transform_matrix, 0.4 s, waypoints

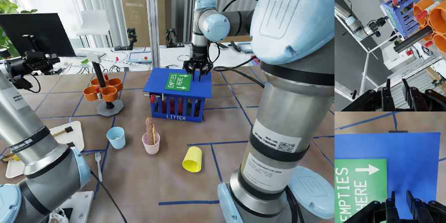R 543 -199 212, 0 0 -100, -24 -97 0, 26. L 586 434 327, 37 -93 3, 52 18 -84, 22. Camera -144 -25 651, 73 -3 -68, -6 -100 -2
right matrix: 0.971 -0.241 0.001 0.543 -0.241 -0.971 0.001 -0.199 0.001 -0.001 -1.000 0.212; gripper: 0.026
left matrix: -0.774 0.517 0.367 0.586 -0.324 0.175 -0.930 0.434 -0.545 -0.838 0.032 0.327; gripper: 0.022

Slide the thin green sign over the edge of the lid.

right matrix: 0.972 -0.234 -0.001 0.542 -0.234 -0.972 -0.005 -0.198 0.000 0.005 -1.000 0.204
left matrix: -0.771 0.519 0.369 0.585 -0.326 0.176 -0.929 0.434 -0.547 -0.836 0.034 0.327
